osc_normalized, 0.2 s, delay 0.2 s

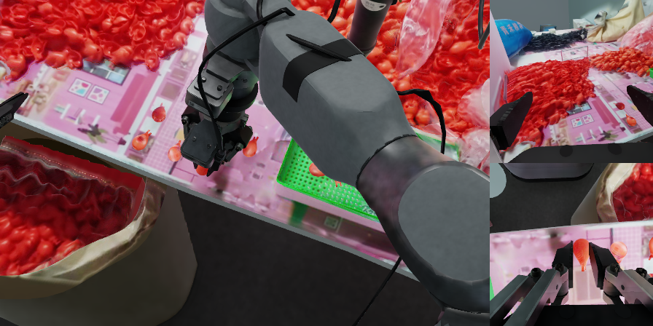R 453 61 30, -27 11 -96, 4 99 11, 20. L 420 320 179, 93 -27 -26, -27 -96 3, 100. Camera 155 -135 959, 33 15 -93, 41 -91 0

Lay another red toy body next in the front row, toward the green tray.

[-0.002, 0.000, -0.034, 0.001, -0.003, 0.000, 0.83, 0.000, 0.000, 0.000, 0.000, 0.000, 0.000, -1.00]
